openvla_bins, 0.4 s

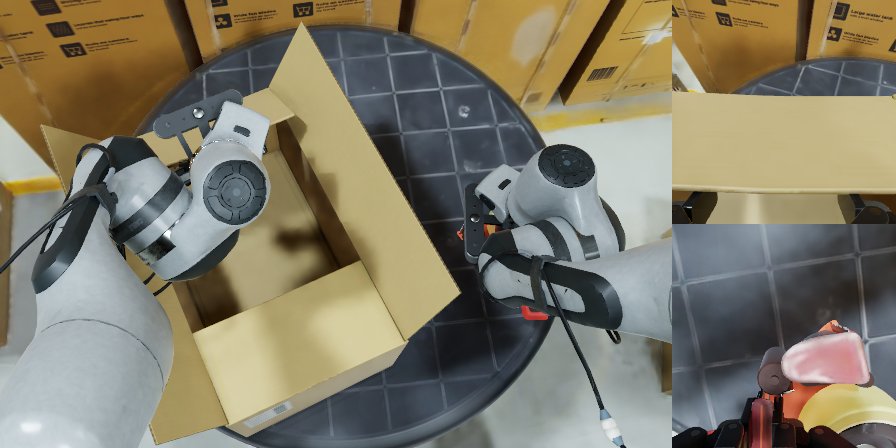R 289 57 1120, 0 37 93, 5 -93 37, 17. L -191 -110 1007, -24 -23 94, 91 -40 13, 90. Camera 1164, 0 -38 -93

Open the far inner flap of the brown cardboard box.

128 128 128 128 128 128 0 112 88 119 109 136 125 255
